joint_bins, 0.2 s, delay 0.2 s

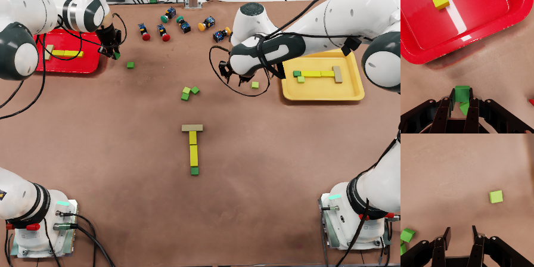R joints 27 23 10 -117 -1 142 56, 467 -154 76, -2 4 -100, -31 -95 -3, 44. L joints -23 35 8 -99 -6 134 -74, 637 345 57, -1 -1 -100, 88 -47 0, 27. Camera -179 -14 1016, 41 0 -91, -2 -100 -1

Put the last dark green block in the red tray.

136 136 128 142 126 122 142 129 133 131 132 132 124 127 121 0
